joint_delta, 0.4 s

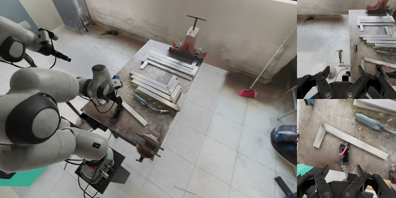R joints 14 -22 8 -164 5 143 6, 322 -83 158, 0 0 -100, 18 -98 0, 89. L joints 8 -64 5 -162 -2 127 11, 351 266 411, 50 -1 -86, 0 -100 0, 89. Camera 1 -559 971, 49 28 -83, 49 -87 0

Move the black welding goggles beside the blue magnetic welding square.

R491640506481484658510500
